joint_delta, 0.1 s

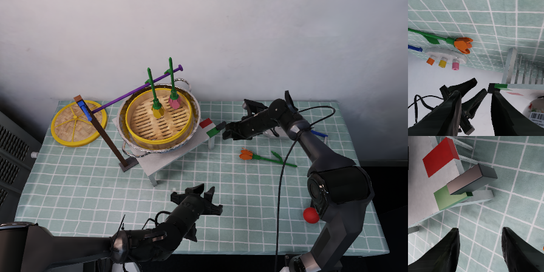R joints 12 110 -81 39 55 -18, 398 -102 128, 13 55 -82, 20 -83 -52, 36. L joints -79 83 -43 74 40 56, 193 -18 171, 69 -41 -59, 32 91 -25, 26. Camera -17 -15 849, 50 1 -87, 1 -100 0

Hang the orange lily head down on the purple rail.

R491497510443507401501 L500500500500500500501
